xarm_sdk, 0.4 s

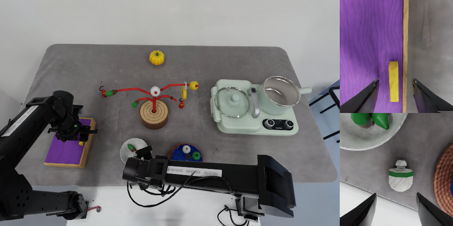R 111 33 65, 17 8 -98, 37 -93 -1, 46. L 247 327 68, -1 -1 -100, -6 -100 1, 36. Camera 0 6 770, 46 -4 -89, -1 -100 4
right.set_servo_cartesian([110.6, 33.4, 65.0, -179.3, -11.1, 21.8])
right.set_gripper_position(428)
left.set_servo_cartesian([247.5, 327.1, 68.5, 179.4, 0.8, -3.2])
left.set_gripper_position(334)

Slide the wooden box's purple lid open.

right.set_servo_cartesian([115.5, 26.7, 66.0, -181.1, -11.4, 21.6])
right.set_gripper_position(430)
left.set_servo_cartesian([249.5, 329.0, 70.5, 180.0, 0.1, -3.1])
left.set_gripper_position(324)
